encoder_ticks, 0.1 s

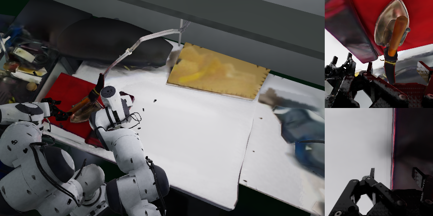R joints 51 47 10 -81 -9 127 45, 381 398 72, 0 0 -100, -28 96 0, 76. L joints 75 -15 0 -152 -52 132 114, 214 602 213, 60 -3 -80, 4 100 0, 88. Camera 173 -96 1362, 30 26 -92, 66 -76 0
2628,2579,2157,1121,1940,3493,2563,76,2903,1876,2048,315,1454,3547,3343,88

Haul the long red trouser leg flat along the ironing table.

2632,2595,2156,1137,1939,3493,2565,44,2903,1876,2048,315,1454,3547,3343,88
